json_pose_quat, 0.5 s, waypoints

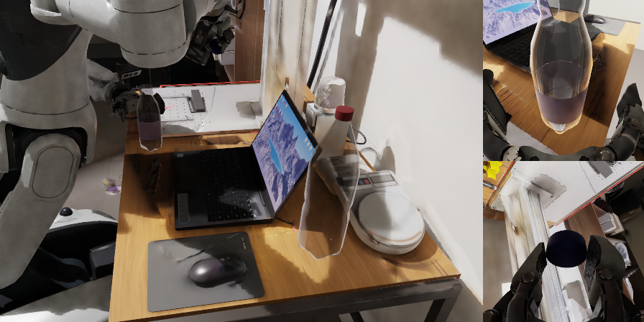R 370 -176 305, 32 47 -82, -48 83 29, 43. L 183 -81 107, 18 -98 -1, -98 -18 0, 120. Camera -129 -1111 624, 45 71 -54, 86 -52 3
{"right": {"position": [0.370, -0.176, 0.305], "rotation": [0.217, -0.209, 0.931, 0.205], "gripper": 0.043}, "left": {"position": [0.183, -0.081, 0.107], "rotation": [0.451, 0.546, -0.453, 0.542], "gripper": 0.120}}

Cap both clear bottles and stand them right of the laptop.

{"right": {"gripper": 0.000}, "left": {"position": [0.188, -0.111, 0.109], "rotation": [0.453, 0.544, -0.453, 0.542], "gripper": 0.121}}
